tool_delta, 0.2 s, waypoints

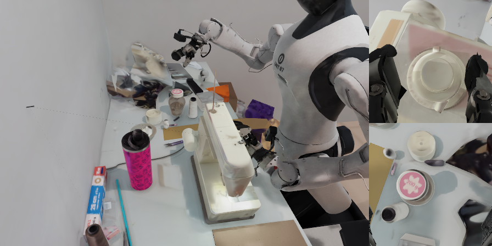R -38 529 1275, -69 61 -38, -48 1 88, 120. L 222 656 838, -64 -32 70, -5 93 37, 67. Camera 819, 0 58 81, 100 0 0

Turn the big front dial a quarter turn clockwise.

L500501502500500500469
